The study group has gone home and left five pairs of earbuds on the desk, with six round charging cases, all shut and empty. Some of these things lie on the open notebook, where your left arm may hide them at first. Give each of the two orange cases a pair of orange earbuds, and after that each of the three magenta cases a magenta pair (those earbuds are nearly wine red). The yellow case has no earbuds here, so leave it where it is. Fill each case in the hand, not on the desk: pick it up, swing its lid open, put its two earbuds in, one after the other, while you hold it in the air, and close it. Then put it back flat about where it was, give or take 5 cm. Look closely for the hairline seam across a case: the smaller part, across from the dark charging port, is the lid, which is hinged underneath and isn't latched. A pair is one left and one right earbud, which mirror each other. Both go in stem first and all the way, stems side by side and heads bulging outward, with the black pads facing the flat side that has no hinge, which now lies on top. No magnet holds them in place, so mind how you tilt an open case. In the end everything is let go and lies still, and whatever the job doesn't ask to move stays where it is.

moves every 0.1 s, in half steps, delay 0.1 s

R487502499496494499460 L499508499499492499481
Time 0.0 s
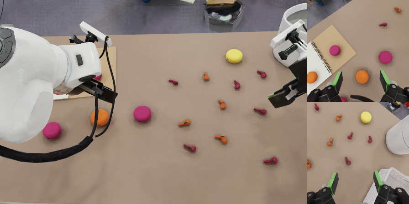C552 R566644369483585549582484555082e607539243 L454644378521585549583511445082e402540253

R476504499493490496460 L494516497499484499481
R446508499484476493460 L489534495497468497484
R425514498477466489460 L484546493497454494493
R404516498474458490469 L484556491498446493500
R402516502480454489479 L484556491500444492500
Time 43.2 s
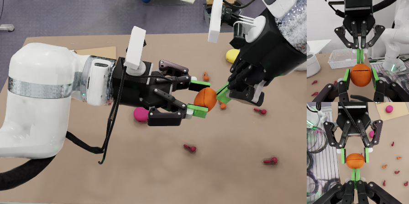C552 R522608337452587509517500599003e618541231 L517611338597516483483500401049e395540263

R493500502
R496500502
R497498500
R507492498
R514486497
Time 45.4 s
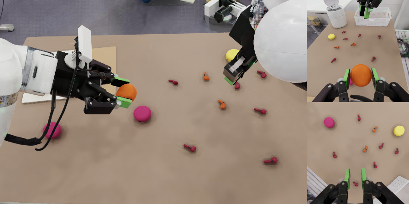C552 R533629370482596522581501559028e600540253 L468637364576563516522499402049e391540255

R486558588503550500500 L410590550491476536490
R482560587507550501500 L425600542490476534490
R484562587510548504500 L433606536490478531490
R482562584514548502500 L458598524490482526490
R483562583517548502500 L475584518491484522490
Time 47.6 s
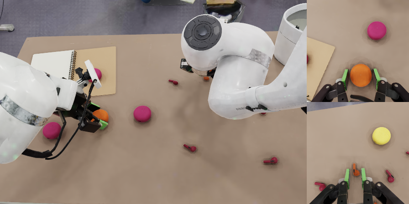C552 R525668406511585551598500479028e579557290 L450671374547586522544499410062e405541273

R501516501 L500484500
R500508500 L500470500
R500502500500500500472 L493456502
R500502500500500500472 L486454503
R500502500500500500475 L446450529500490500500
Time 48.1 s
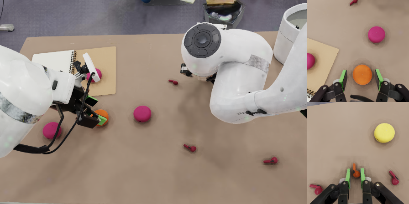C552 R525670406511585551598500479016e578559292 L449664375547585523544500410063e402540270

R500500500500500500484 L414446554500480497500
R500496500500500500484 L385458570500472497500
R500490500500500500484 L382474573500470497500
R501466499 L384496577500466500500
R501444499 L384504580501466499500
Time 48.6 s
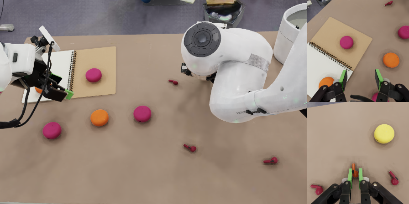C552 R525668406511585552598500479016e578558291 L421655393541584535566499425063e399540271

R501458496 L405514567501472499500
R501490496 L423522554501478499500
R500510497 L459526530500486500500
L478522518500490500500
L496510504
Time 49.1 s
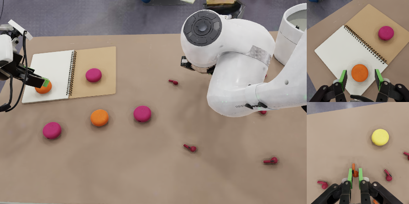C552 R525663406511585551598500479016e580556289 L404661404534584542579499439063e401542282

hold
L501496501
hold
hold
hold
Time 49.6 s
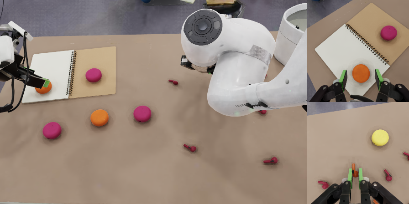C552 R525663406511585551598500479016e581556289 L404661405533584543579499439063e402543284

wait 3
R500494500499498501490 L500518500
R500488500496494502490 L500540500500496500500
R501472496489486503490 L499548501
R500460492483482503490 L500538506
R501452484480478503490 L500514506
R499452480479476502490 L499508501
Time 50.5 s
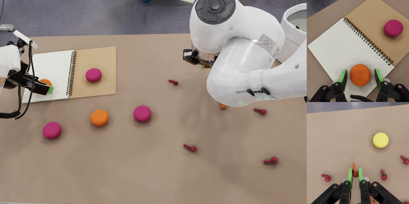C552 R526654405503590544600500492016e584553287 L404669405533584543580499441063e404545288

R499454477477476501490 L499504501500502500460
R501452479479478499490 L499504501500500500460
R498454473479476499490 L499502501500500500460
R498456470479476499490 L500500500501500501460
R502456469479476499490 L500496500501500501460
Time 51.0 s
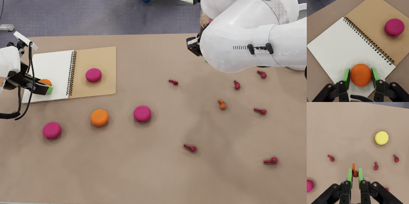C552 R526643398496596527599500514016e589550283 L404670405533584543580499440049e403545288

R500454470480476498490 L500490500500500500460
R499456466481476496490 L501474499503504497460
R499456466481476496490 L504462496507508496490
R499456463481476496490 L524432484515516487490
R502456463483476495490 L546412472522522479490
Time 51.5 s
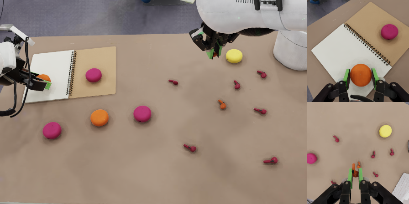C552 R527630388497600508593500538016e590548281 L408658404542578546575499434049e401542280

R500458462484474493490 L571404459527524474490
R497458459484474493490 L580418449526524475490
R499458460484476493490 L599432444525526474490
R499458460484476493490 L601436444523526472490
R497460459487474493490 L601444441520526470490
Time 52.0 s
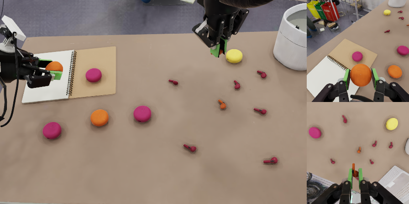C552 R528620379503600496583500556016e590548280 L429639392567556548559499419049e396540263

R494460459488474492490 L601450441520526470490
R496460458490474490490 L604452441519526468490
R497460456490474490490 L606456440517526467490
R494462456490474490490 L606458440514526467490
R496462455490474490490 L606460443513526466490
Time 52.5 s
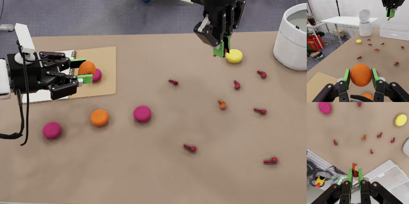C552 R527609366514598488565501576016e588548279 L460625374592523533534499406049e394540258

R493462455493474490490 L607464441513526466490
R493464455493474490490 L608468443512526464490
R490466452493472490490 L608470443509524464490
R488464451495472490490 L608468443506524464490
R486466454497472492490 L608470443503526465490
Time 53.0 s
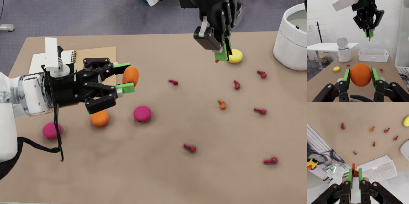C552 R525600355524596487546501589016e586547277 L486616359599493512512499401049e398540266

R486468451495472490490 L610472444503526465490
R479474453495474490490 L609476445502524463490
R475476457497474492490 L609476445500524465490
R471484464498478493490 L591480456498520470490
R474490473498482493490 L575482466498516476490
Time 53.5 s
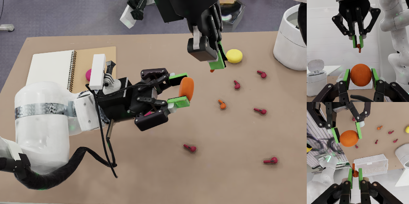C552 R520593343534593492523500597016e583547274 L513609344592462489488499401049e411543281

R480498487497488494490 L547488479498510484490
R486500492497492497490 L531494485498506490490
R493500499 L510500498
hold
hold
